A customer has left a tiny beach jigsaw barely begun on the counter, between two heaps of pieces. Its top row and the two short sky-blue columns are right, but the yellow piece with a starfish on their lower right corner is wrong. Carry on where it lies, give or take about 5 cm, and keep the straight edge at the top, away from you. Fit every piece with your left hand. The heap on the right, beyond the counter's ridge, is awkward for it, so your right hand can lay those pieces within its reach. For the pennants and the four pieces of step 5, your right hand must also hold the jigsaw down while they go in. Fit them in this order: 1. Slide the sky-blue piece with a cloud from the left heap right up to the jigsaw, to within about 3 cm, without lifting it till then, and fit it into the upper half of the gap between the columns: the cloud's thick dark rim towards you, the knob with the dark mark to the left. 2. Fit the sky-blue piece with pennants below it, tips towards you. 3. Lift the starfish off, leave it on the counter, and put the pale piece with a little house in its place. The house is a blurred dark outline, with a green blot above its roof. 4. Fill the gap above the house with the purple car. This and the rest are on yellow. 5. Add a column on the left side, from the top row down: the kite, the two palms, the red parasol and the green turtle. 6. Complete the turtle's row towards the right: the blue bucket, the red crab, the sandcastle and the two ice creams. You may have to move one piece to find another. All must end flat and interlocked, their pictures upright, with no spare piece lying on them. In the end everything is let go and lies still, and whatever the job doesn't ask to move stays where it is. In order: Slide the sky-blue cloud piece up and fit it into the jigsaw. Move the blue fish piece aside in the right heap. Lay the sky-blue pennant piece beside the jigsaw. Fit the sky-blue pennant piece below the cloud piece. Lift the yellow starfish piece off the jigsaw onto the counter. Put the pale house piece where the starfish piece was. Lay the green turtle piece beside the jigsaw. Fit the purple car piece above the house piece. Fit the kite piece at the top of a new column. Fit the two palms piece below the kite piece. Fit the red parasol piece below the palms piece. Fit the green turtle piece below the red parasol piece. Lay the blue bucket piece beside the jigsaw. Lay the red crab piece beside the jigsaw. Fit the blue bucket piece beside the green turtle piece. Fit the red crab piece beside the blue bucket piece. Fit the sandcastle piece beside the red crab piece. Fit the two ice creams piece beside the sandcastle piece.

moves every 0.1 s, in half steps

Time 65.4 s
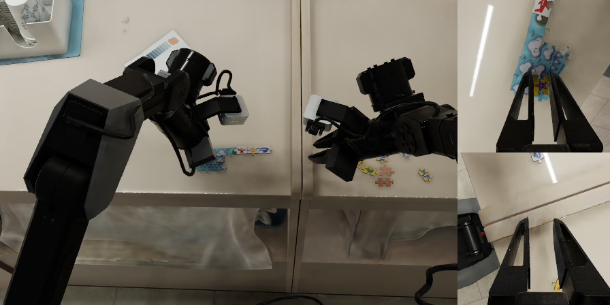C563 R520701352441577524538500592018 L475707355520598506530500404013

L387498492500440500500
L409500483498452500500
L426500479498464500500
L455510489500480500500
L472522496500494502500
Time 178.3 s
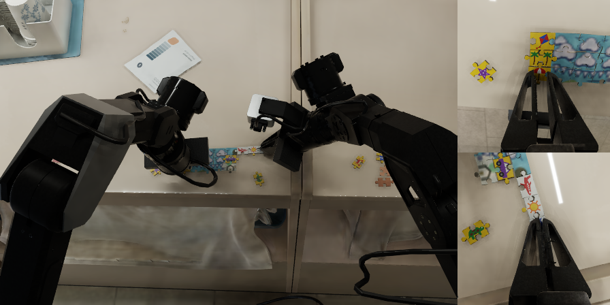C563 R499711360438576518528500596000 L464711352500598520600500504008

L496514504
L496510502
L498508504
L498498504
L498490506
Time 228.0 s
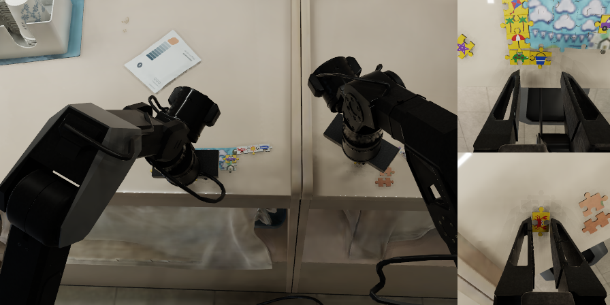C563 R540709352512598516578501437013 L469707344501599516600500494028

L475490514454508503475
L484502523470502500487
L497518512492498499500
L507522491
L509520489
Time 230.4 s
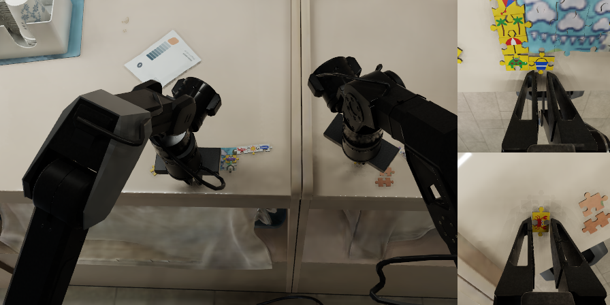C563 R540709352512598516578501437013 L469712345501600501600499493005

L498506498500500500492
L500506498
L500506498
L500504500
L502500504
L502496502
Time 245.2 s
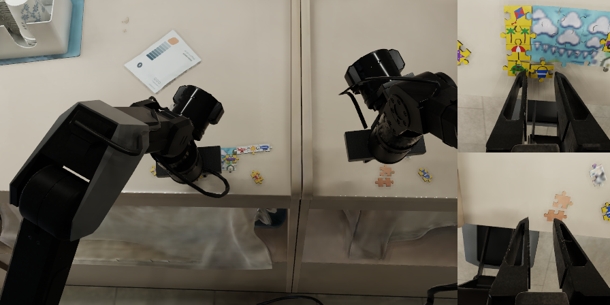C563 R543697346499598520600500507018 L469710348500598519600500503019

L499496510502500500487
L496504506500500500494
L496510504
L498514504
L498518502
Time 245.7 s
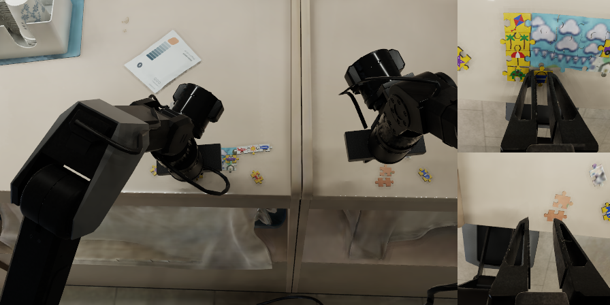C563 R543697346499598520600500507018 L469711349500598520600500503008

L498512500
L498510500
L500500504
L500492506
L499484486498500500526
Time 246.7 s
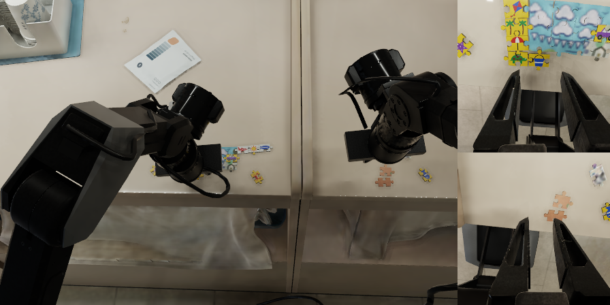C563 R543697346499598520600500507018 L470707347500598521600499503033

hold
hold
L486496503478506500475
L473492510454510499475
L481502521472502498487
L499516516494498498500
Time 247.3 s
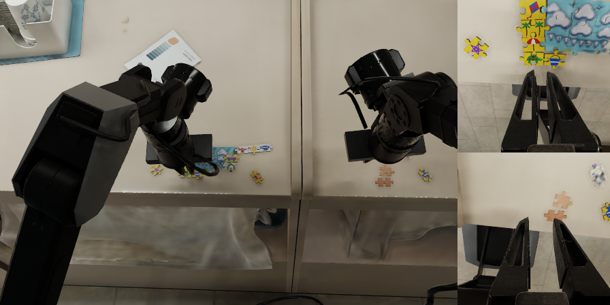C563 R543697346499598520600500507018 L466707347500600501600500500008

L512520493
L514518493
L508512495
L504506498
hold
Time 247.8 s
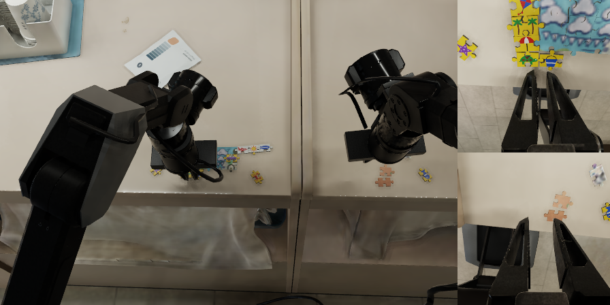C563 R543697346499598520600500507018 L467709346499600500600501499008

L504500502
L504500502
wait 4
L508506495500498498500
L513510491500496498500
L509510491
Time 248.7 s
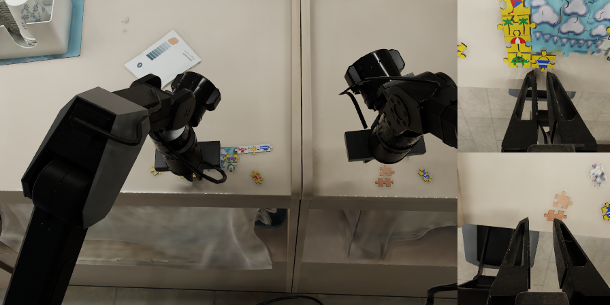C563 R543697346499598520600500507018 L469710346501600501600499501008

L504510494
L500510498
L498510498
L500510498
L500508498
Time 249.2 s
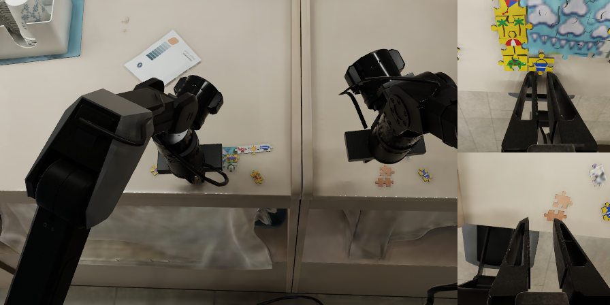C563 R543697346499598520600500507018 L470712345501600501600499501008

L500506498500500502492
L500506498500500502492
L498506496
L500506496
L500502500
L502498502
L502496502
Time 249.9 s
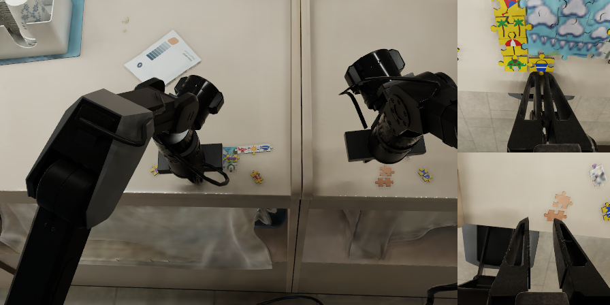C563 R543697346499598520600500507018 L470712345501600501600499501002

L500492500
L500486500
L500478500
L500480502
L500488502
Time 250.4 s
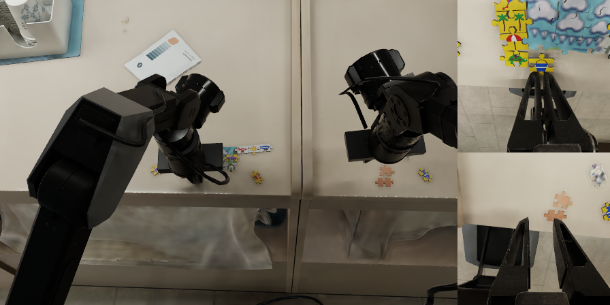C563 R543697346499598520600500507018 L470711345500600499600500501002

L500490504
L500490502
L500490502
L498490502
L500492502
L500496502
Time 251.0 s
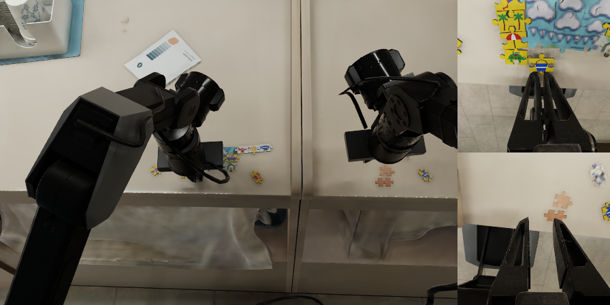C563 R543697346499598520600500507018 L470710345500600500600500501002

hold
hold
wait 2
L481496511
L462490525
L429490541500500500498
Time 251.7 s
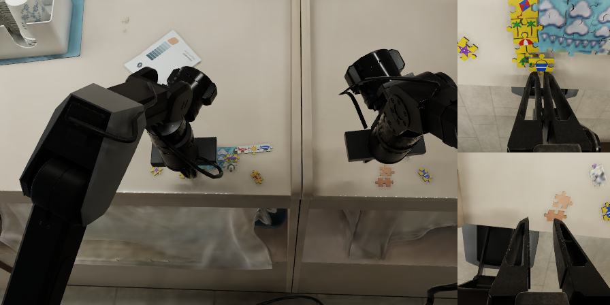C563 R543697346499598520600500507018 L468709347500600499600500499002

L408492553
L413498544500498500498
L430502533
L457518513
L472528506
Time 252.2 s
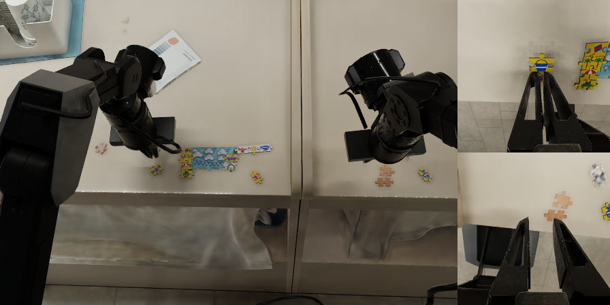C563 R543697346499598520600500507018 L451707357501600501600499498002

L482530503
L482530499
L488524499
L492520499
L494516498
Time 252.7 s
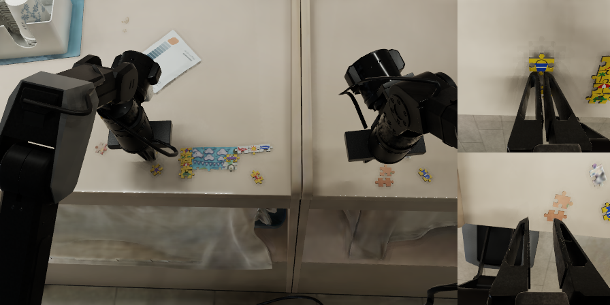C563 R543697346499598520600500507018 L449711357501600501600499499002

L494512498
L496508498498500500514
L496506498498500500507
L496508498
L496506500
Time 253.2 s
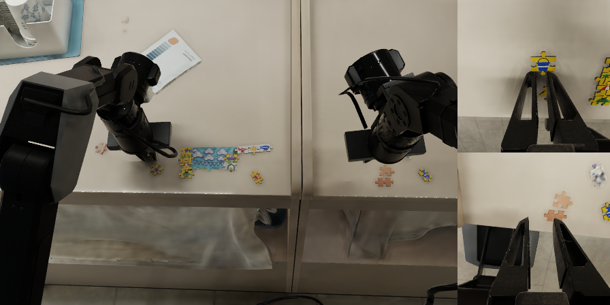C563 R543697346499598520600500507018 L448712357501600501600499499008

L500496502
L500490502
L500482500
L502474502
L502478504
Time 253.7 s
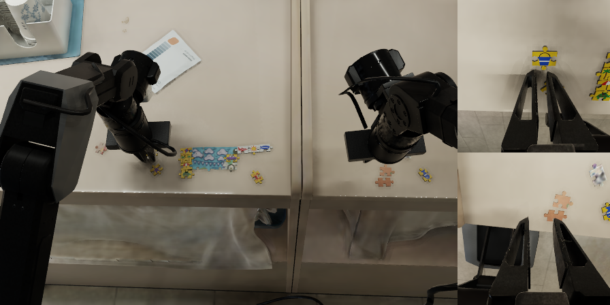C563 R543697346499598520600500507018 L448711356500600498600500499008

L502486504
L502490504
L500490504
L500490504
L502492502
L502494502
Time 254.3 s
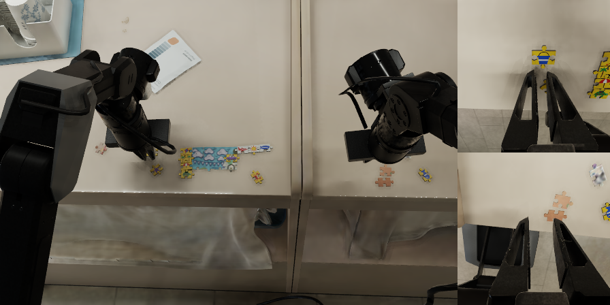C563 R543697346499598520600500507018 L448710357500600499600500499008

L500496500
L500498500
hold
hold
hold
L522496494506510500522
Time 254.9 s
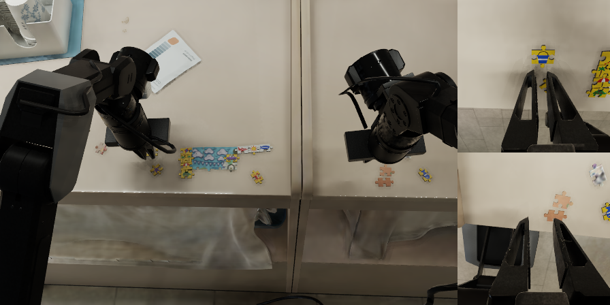C563 R543697346499598520600500507018 L448709357500600500600500498013

L543492491512518499522
L580486474520534497512
L602486463526544496500
L589488457522538496500
L567492461516530497500
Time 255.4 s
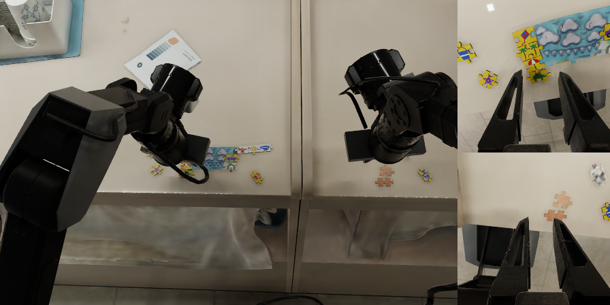C563 R543697346499598520600500507018 L466706352506599516596499472029

L524508478508516499500
L497518492
L488522499
L486520503
L492514501
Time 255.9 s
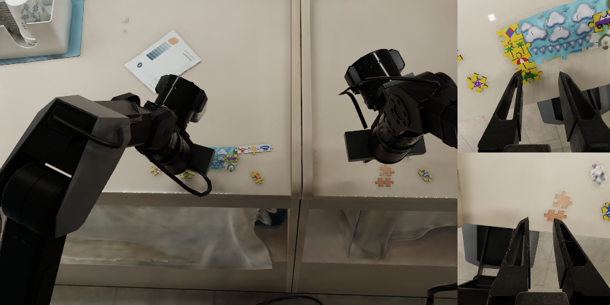C563 R543697346499598520600500507018 L468708350508598520594499465029

L494512498
L498508500
L498506500
L498506500
L498506500
L498504500
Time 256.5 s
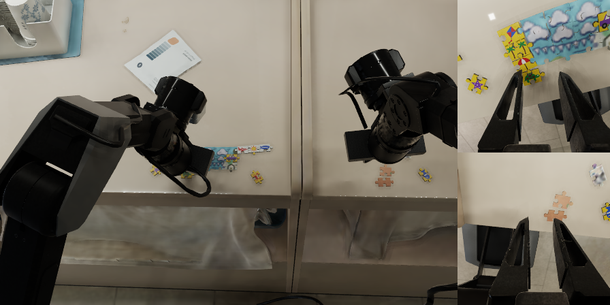C563 R543697346499598520600500507018 L467709350508598519594499465029

hold
hold
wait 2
L492504499500500500479
L484508499500500500479
L486510499498498500490
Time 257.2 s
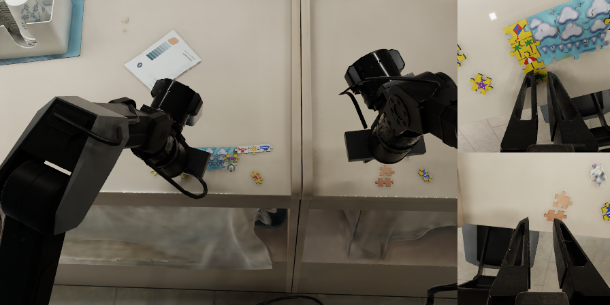C563 R543697346499598520600500507018 L466710350508598519594500465009

L494508500
L502508500
L502510500
L502508498
L502506498
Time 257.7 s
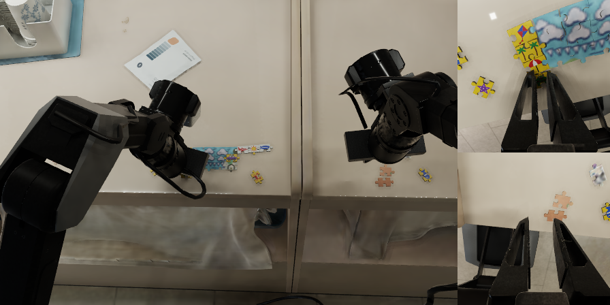C563 R543697346499598520600500507018 L465711350507598519594500466008

L500504498500492500500
L498504498500486500500
L498506496498490500500
L500506496
L500502496
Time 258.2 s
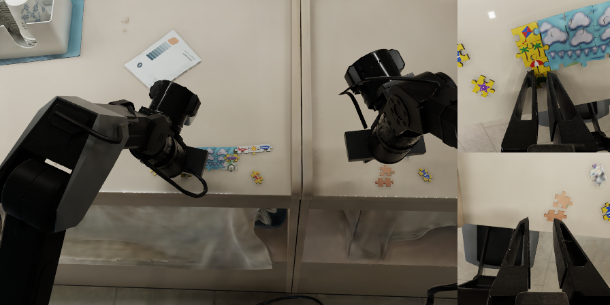C563 R543697346499598520600500507018 L465711351507598520596499471008

L500498496
L502494500500500500500
L504490504
L497476486500500500526
L492466471498500502526
L494470478500500500514
L501484492
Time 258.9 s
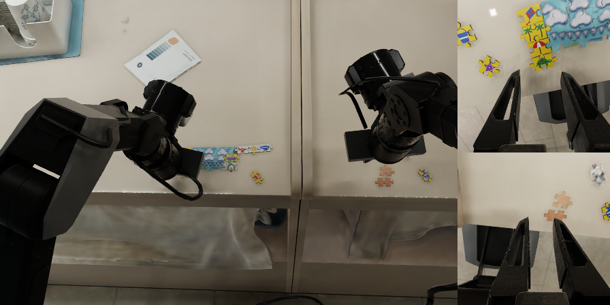C563 R543697346499598520600500507018 L463707348506598520596500472033

L504494496
L504496498
L504498498
L504498498
L504498498
L504498500
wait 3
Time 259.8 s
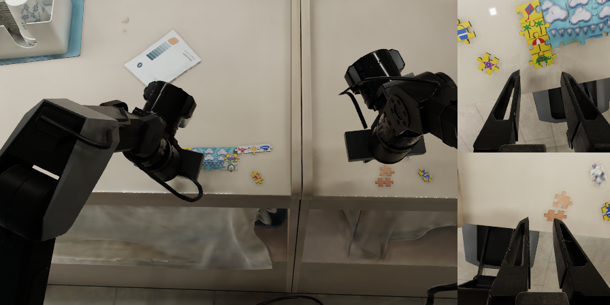C563 R543697346499598520600500507018 L463707347506598519596500472033

L491498513500492500489
L482494527500484500489
L463494549500474500494
L446498564500464502500
L448502558498468502500
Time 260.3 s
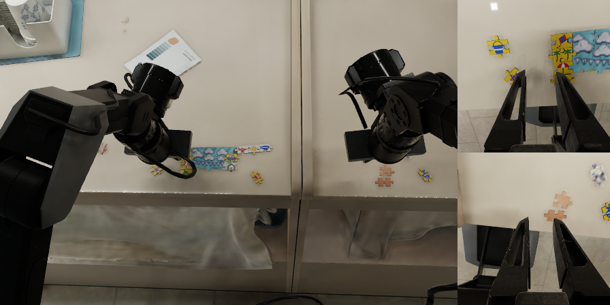C563 R543697346499598520600500507018 L457705356503598520600499490023

L457504547498476500500
L470512524500486500500
L475520510
L482522501
L482524499
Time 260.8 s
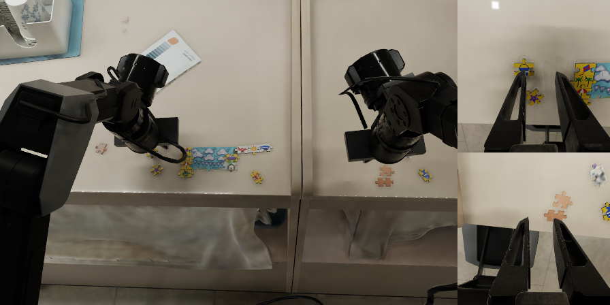C563 R543697346499598520600500507018 L452708361501598521600499499023

L486516499
L490508501
L492504501
L494502500
L494502500
L494502500
L494502500
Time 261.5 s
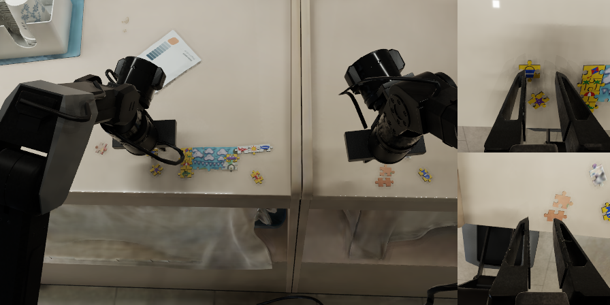C563 R543697346499598520600500507018 L451709360501598520600499499023

L496502500
hold
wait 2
L492506497
L484510495
L486510495
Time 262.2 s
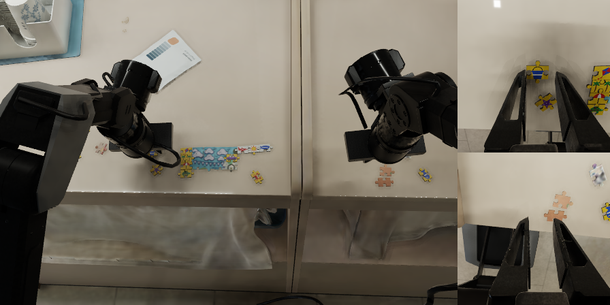C563 R543697346499598520600500507018 L449710360501598520600499499023

L494506498
L500506500
L500508500
L500508498
L502508498
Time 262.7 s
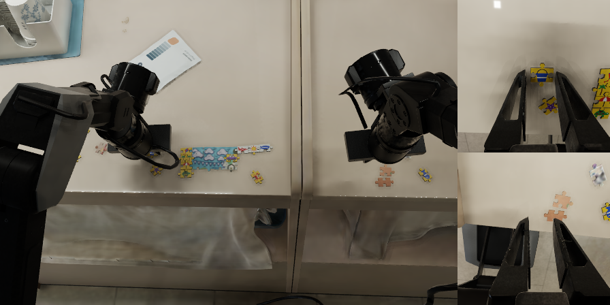C563 R543697346499598520600500507018 L448712360501598521600499499023

L500506498500500500491
L500506498498500500491
L502506496498500500495
L502506496
L504498500
L504490502498500500506
L502482500
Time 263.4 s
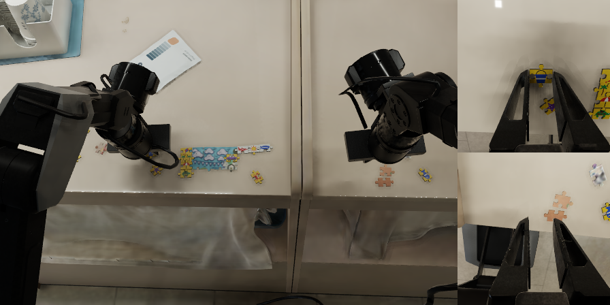C563 R543697346499598520600500507018 L448712360500598520600500500019

L502476500
L502478504
L504484506
L504486506
L504488506
L504488506
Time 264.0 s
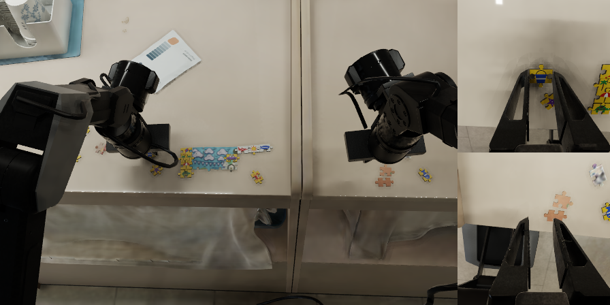C563 R543697346499598520600500507018 L448711359500598519600501500019

L504488504
L502490502
L502494502
hold
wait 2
L520492493
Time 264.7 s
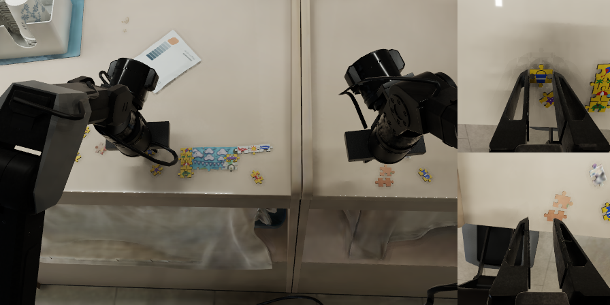C563 R543697346499598520600500507018 L448709360500598520600500500019

L539484487
L570482475
L588484466
L580490464
L562496469
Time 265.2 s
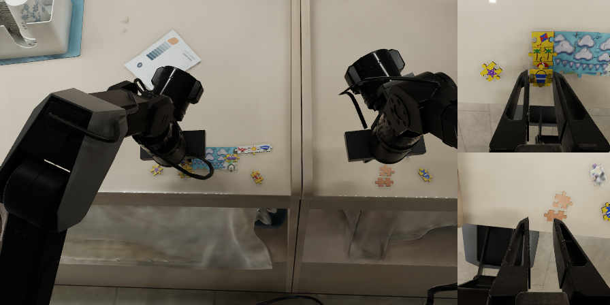C563 R543697346499598520600500507018 L464706353501598519600499500019

L533506482
L517516487
L507520491
L505522492
L504516494
